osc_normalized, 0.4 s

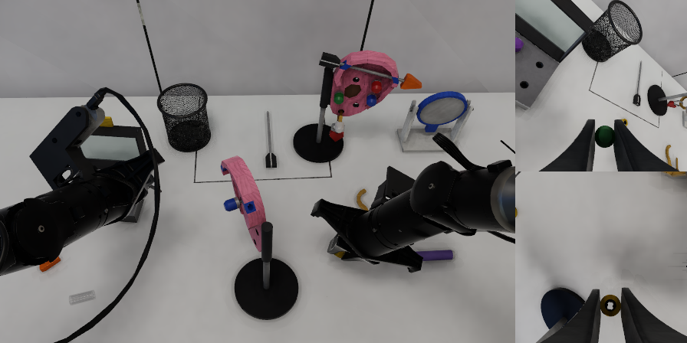R 310 -118 49, 23 36 -90, -32 -85 -42, 16. L 363 166 149, 75 -24 -62, 25 -77 59, 15. Camera 2 0 623, 62 0 -78, -1 -100 -1

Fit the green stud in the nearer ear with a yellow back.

[-0.037, 0.150, 0.107, 0.273, 0.264, -0.210, 1.00, -0.206, -0.228, 0.045, -0.406, 0.063, 0.170, 1.00]
